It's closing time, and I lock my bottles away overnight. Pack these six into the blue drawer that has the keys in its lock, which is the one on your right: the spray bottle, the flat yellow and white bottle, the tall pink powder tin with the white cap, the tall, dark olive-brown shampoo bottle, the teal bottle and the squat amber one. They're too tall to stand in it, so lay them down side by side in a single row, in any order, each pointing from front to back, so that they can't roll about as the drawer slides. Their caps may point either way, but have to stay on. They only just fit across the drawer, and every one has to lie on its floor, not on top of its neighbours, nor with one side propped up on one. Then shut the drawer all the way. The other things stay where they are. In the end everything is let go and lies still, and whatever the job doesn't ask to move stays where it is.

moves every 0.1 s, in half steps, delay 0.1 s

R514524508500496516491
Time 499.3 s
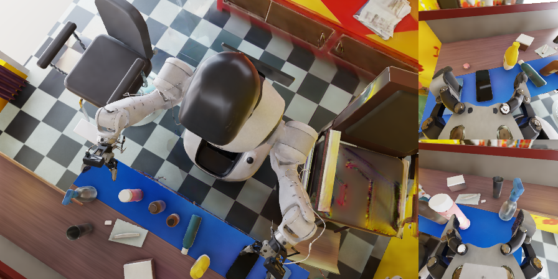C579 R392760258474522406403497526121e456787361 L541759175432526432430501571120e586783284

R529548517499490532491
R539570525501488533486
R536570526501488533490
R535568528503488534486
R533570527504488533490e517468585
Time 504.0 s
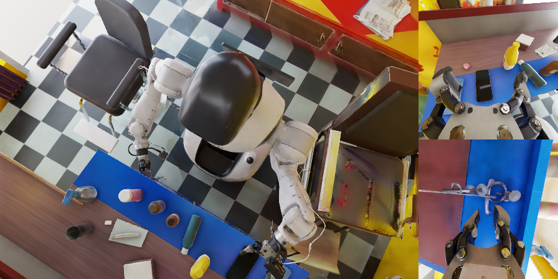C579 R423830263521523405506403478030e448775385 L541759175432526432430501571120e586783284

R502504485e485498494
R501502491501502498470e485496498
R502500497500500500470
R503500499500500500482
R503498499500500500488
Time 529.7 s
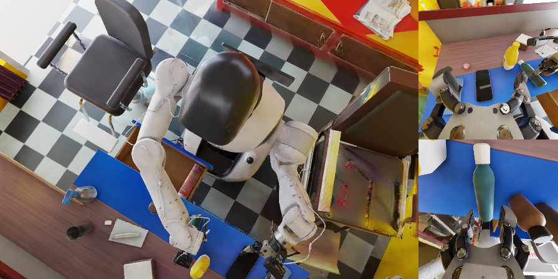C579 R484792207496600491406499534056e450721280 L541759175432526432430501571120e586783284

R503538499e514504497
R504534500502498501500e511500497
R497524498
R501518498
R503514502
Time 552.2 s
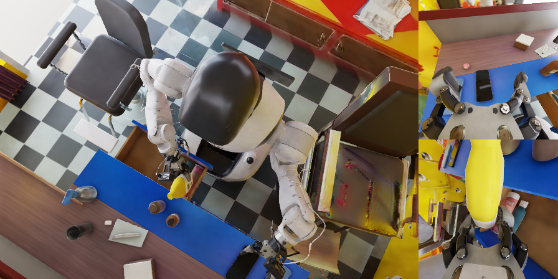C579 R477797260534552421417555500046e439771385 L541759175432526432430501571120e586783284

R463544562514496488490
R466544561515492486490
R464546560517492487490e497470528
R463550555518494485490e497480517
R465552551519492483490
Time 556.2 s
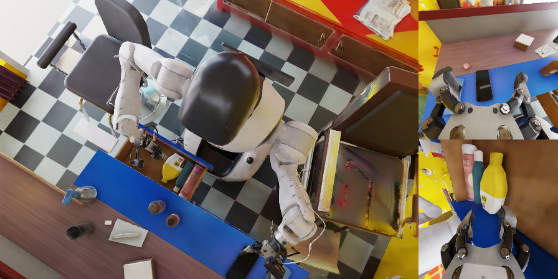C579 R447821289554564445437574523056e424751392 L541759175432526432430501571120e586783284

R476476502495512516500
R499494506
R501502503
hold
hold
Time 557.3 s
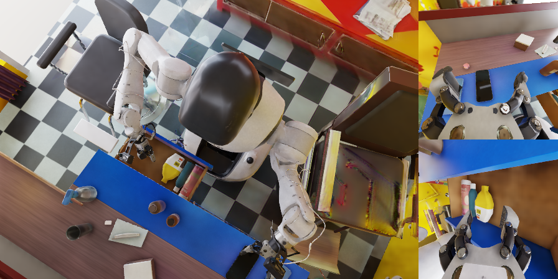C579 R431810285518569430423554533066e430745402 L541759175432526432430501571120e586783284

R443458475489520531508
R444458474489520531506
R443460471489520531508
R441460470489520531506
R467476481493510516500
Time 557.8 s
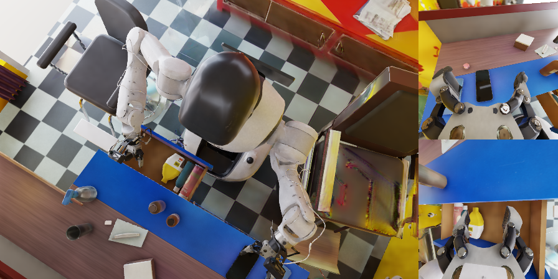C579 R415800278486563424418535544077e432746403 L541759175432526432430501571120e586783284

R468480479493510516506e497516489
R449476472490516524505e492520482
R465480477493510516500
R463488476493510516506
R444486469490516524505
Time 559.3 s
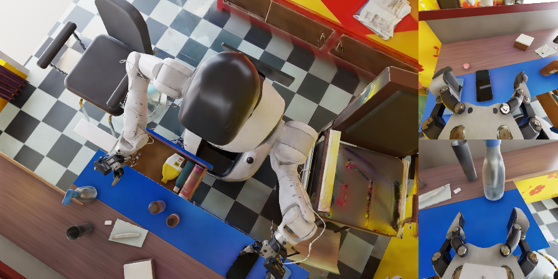C579 R383792259435526428427505568101e428763385 L541759175432526432430501571120e586783284

R475496483494508510500
R480496486495508509500e517530475
R482496487498510508500e520532475
R484496488496510507500
R486496489496508507500
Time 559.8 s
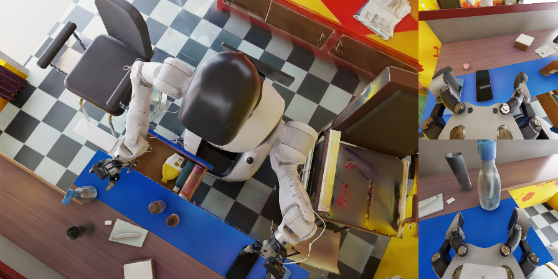C579 R377790255428517433432501574103e431770378 L541759175432526432430501571120e586783284

R487498490499506506500
R487496490499506506500
R486494489499506506500e523526477
R491498492498506503500e527526481
R494500499
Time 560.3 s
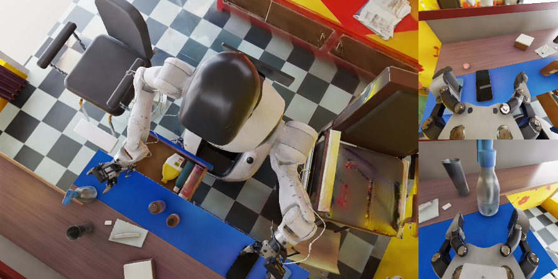C579 R374790253424512437436498577103e433774373 L541759175432526432430501571120e586783284

R495498501
R497498501
R497498501
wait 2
R475510483
R457520470
R460520469
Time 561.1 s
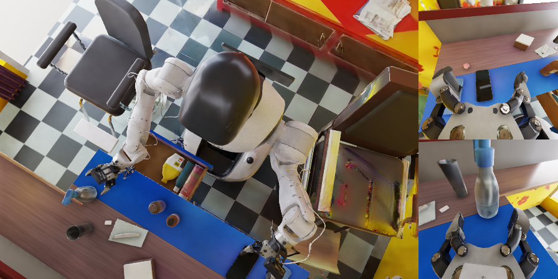C579 R371791251423511438437498578103e435776370 L541759175432526432430501571120e586783284

R467516473
R472514476
R475512480e505510473
R481510482e507508476
R482508487
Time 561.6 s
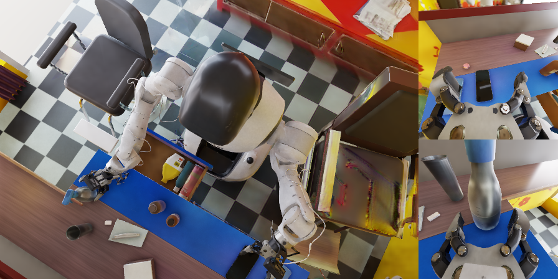C579 R363795245423511438437498578103e434778362 L541759175432526432430501571120e586783284

R489504491
R492502493500498500485
R492502490500498500485
R490502489500500500489
R490502489
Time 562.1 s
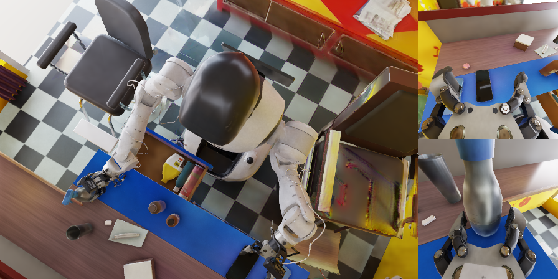C579 R360796243423511438437498578089e434778359 L541759175432526432430501571120e586783284

R493504489
R497502493
R500502496
hold
hold
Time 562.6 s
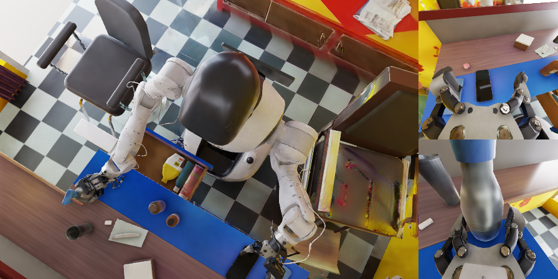C579 R358796242422511438437498578088e433778357 L541759175432526432430501571120e586783284

hold
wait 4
R500500500500500500460
R500500500500500500460
R500500500500500500460
R500500500500500500460
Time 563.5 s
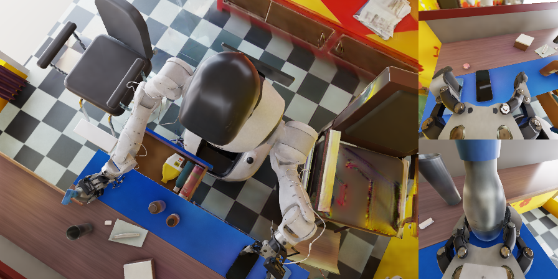C579 R359796241423511437437498578076e433778357 L541759175432526432430501571120e586783284

R499500502500500500460
R500468500
R500436500
R498440499
R496464500
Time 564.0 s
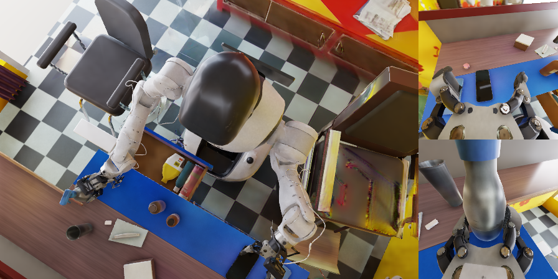C579 R359791241423513438437499578076e432777358 L541759175432526432430501571120e586783284

R496492502
R496492502
R497492501
R497492501
R499494502
R499494502
hold
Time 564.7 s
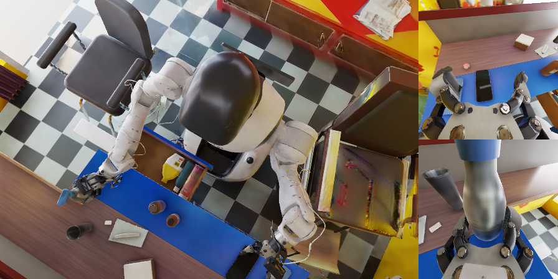C579 R359788241423511437437499578076e430776359 L541759175432526432430501571120e586783284

hold
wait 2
R520502521512490503490
R541502545525482505490
R531502537520486505490
R535502535520484505490
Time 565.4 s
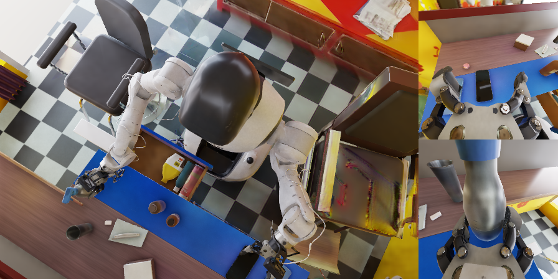C579 R363788247427516434432490573076e428772366 L541759175432526432430501571120e586783284

R545502545525480505490
R532500536519486504490
R534504537520484505490
R544506547526480504490
R534504537520486502490
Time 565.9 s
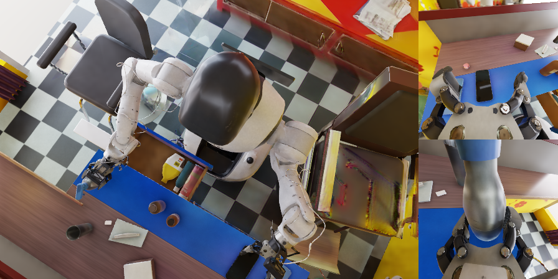C579 R372789256436526427423475559076e423762380 L541759175432526432430501571120e586783284

R534504537520486505490e493454540
R543506549526480506490e490436548
R533504538520486505490
R535508539521486503490
R543508549526482504490
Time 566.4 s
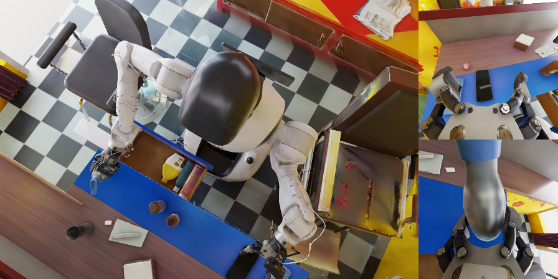C579 R381789266445537425418462542076e420748390 L541759175432526432430501571120e586783284

R534506537520486502490
R532508540521486503490
R540510550526480506490
R529508538519488504490
R528516540520488502490
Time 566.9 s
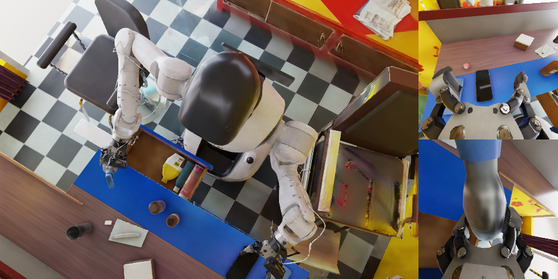C579 R391790276455549426415452520076e424740399 L541759175432526432430501571120e586783284

R540520547527482505490
R527516537518490501490
R526524531517488503490
R533538538525480505490
R527532530520488502490
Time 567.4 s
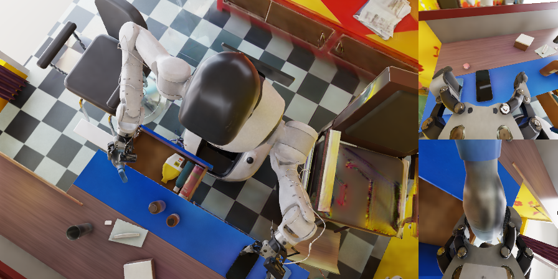C579 R399795285463561430416447498076e428737404 L541759175432526432430501571120e586783284

R521536527519490504490
R529548529525482505490
R529544526521486501490
R525544524520488502490e490494494
R529556526526484506490
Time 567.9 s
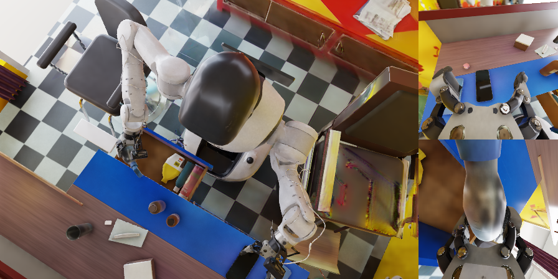C579 R405804292469571437419445478076e426733403 L541759175432526432430501571120e586783284

R524546521521486503490
R518550513521490503490
R518566513530492504490
R515554509526492504490
R507550504523498504490
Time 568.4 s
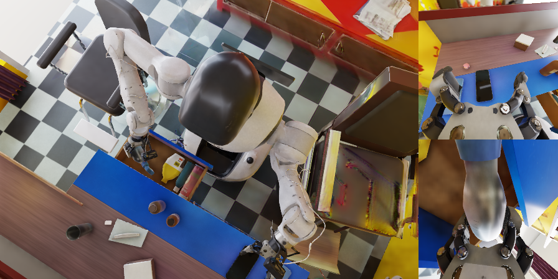C579 R411817296472582451424450459076e415728391 L541759175432526432430501571120e586783284

R503566507528508503490
R499554506526502506490
R503542511521510503490
R506538517520528498490
R508528518513534494490
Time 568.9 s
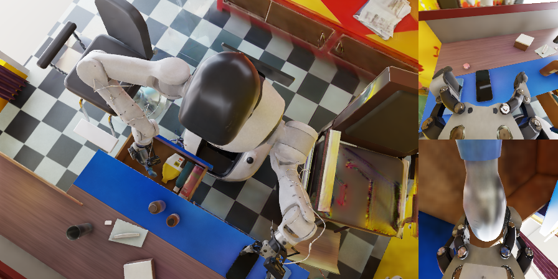C579 R412829298467590470420457458076e399716359 L541759175432526432430501571120e586783284

R510516518504536493490
R509512524501538491490e500506488
R508510521499538490490e500502493
R504506516498536492490
R505504515496536491490
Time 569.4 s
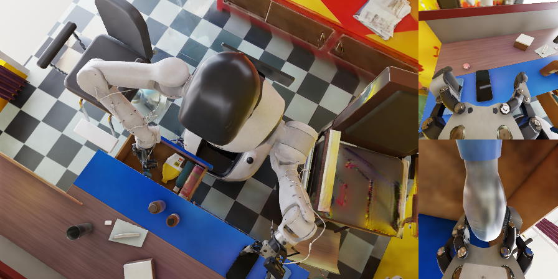C579 R416832302467593483408464485076e399718353 L541759175432526432430501571120e586783284

R508506518495536488490
R509506517495536485490
R508504514496536484490e503498523
R505504515496534484490e502494520
R500500512496532484490
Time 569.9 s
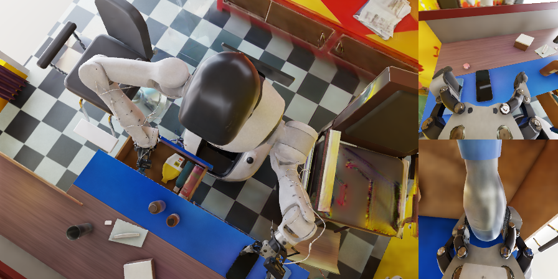C579 R420833304475596488404477516076e399720359 L541759175432526432430501571120e586783284

R500500512497534482490
R500502507498532480490
R504504509499530478490e505496524
R502504513500528477490e505492519
R497504510502526478490
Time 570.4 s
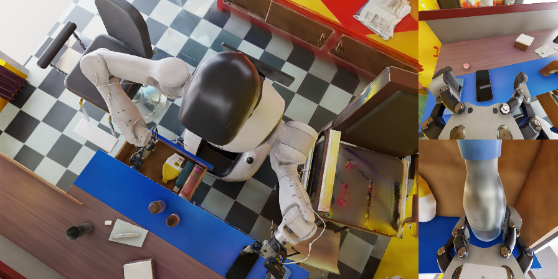C579 R422833306491599491409495541076e400720365 L541759175432526432430501571120e586783284

R490508506503516488490
R490512506503506495490
R496516507
R497518505505500499490
R499516506505500499490e493488468
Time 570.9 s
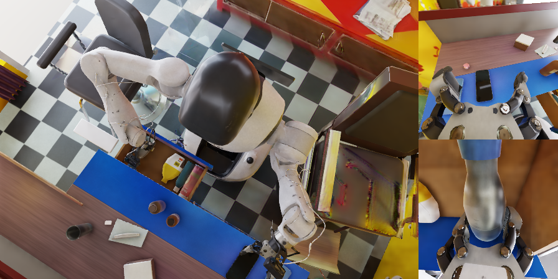C579 R421836307498600493413502549076e401719366 L541759175432526432430501571120e586783284

R498510503e494488478
R495502504
R495500501
hold
hold
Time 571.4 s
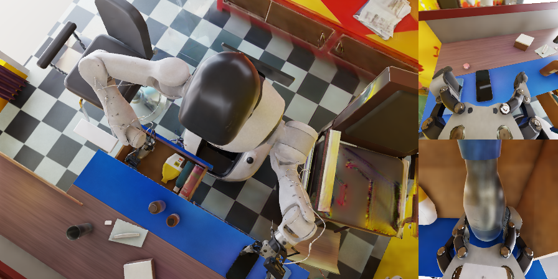C579 R421837308498600495413501549076e400718362 L541759175432526432430501571120e586783284

hold
hold
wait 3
R500500500501502498514
R500500500500500500507
R500500500500500500505
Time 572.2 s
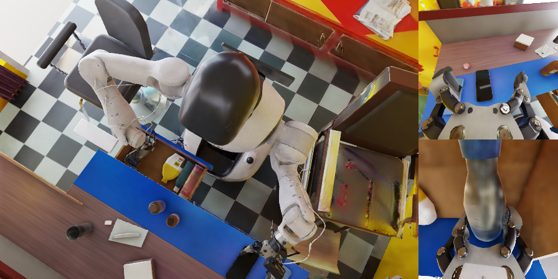C579 R421837308499600495413501549080e400718362 L541759175432526432430501571120e586783284

R502500501
hold
hold
R500464500
R498430499497500501500
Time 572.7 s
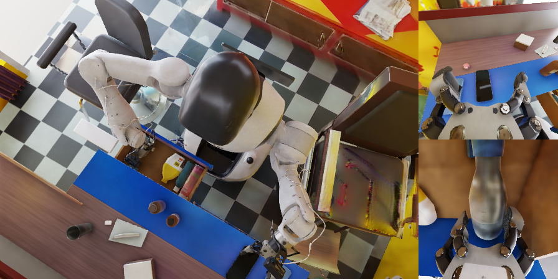C579 R421836308499600496413501549082e400718364 L541759175432526432430501571120e586783284

R500426472480496507500
R505440452469492509500
R509468468479494504500
R504490489493500500500
hold
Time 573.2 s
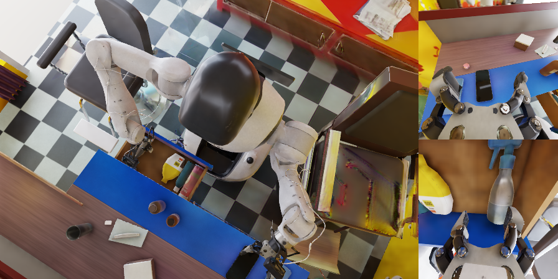C579 R422823303495598482411504546082e405720378 L541759175432526432430501571120e586783284

hold
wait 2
R508484479485494505500
R514468457472490509500
R521462445463490508500
R522462443462492510500
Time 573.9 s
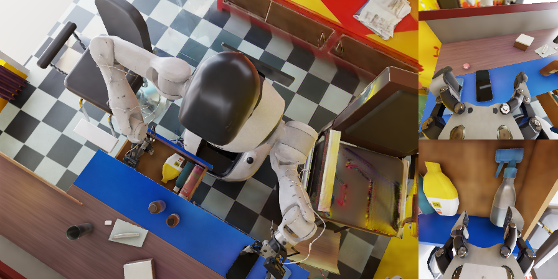C579 R423820297492595469409506541082e407723383 L541759175432526432430501571120e586783284

R524464444463492508500
R526468448465490507500
R525470450464490509500
R528470449464490509500
R529472452467490508500
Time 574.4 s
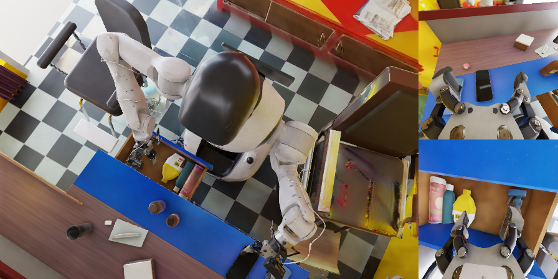C579 R428810282488577438405509531082e410726387 L541759175432526432430501571120e586783284

R530470450466490510500
R531466448465490512500
R533466452468488511500
R535472453470488512500
R534474450468490511500e469488400
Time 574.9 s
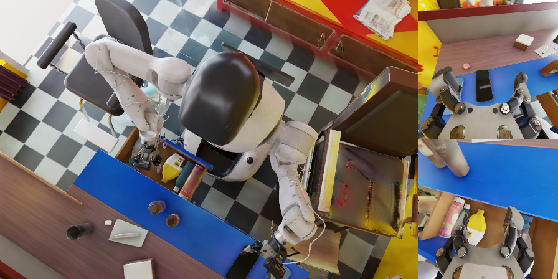C579 R434800268487552415402508520082e403720374 L541759175432526432430501571120e586783284

R535482449468488511500
R533484448468488511500
R520496470483494506500
R517500471484494504500e497510431
R514494464478494506500e499512420
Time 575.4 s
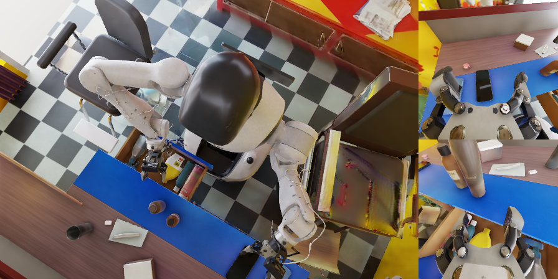C579 R441794256490527404401504512082e399721354 L541759175432526432430501571120e586783284

R520498463482492508500
R512502479490496506500
R508500482491498504500
R507500481489498503500e506504450
R507500481489498503500e509500442
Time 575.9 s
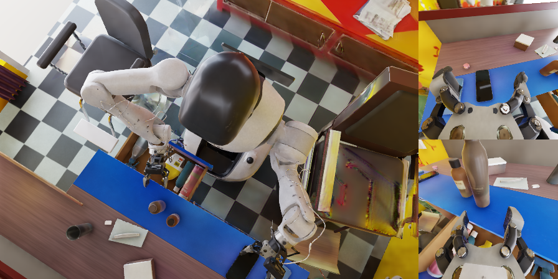C579 R444793249492513401400501508082e399724342 L541759175432526432430501571120e586783284

R509500485491496504500
R506498485492496502500
R505500487493498503500e508500463
R506498485492498502500e510498455
R508498486493496503500
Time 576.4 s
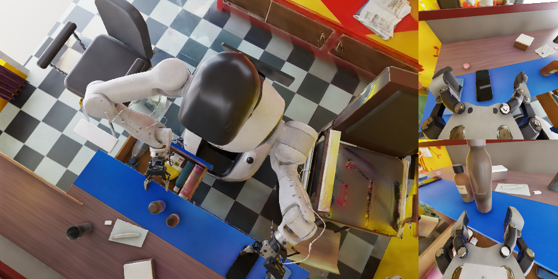C579 R445792245494505400400500506082e401725332 L541759175432526432430501571120e586783284

R502500492
hold
hold
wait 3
R503508472
R505516449
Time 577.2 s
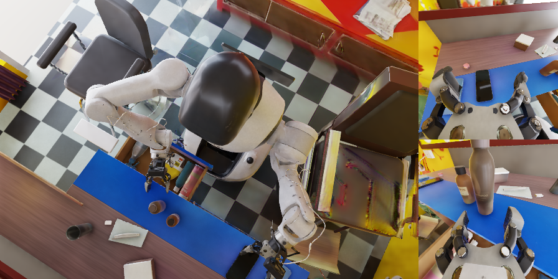C579 R446792243495503400400498505082e402725328 L541759175432526432430501571120e586783284

R505514452
R504512463e519500453
R502512466e520494451
R505506468
R501504475
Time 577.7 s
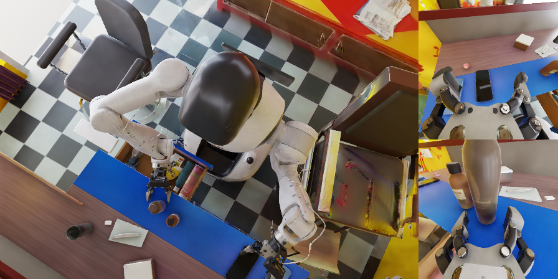C579 R447796233495503400400499505082e406726318 L541759175432526432430501571120e586783284

R501504479
R500506488e513494475
R499504490500500500486e514490473
R501500487499500502486
R498498485499500502490
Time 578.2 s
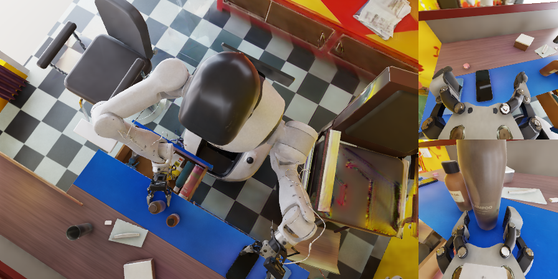C579 R447797229495502400400499505074e409726313 L541759175432526432430501571120e586783284

R498498485
R498500487
R500498493e509490485
Re508492486
hold
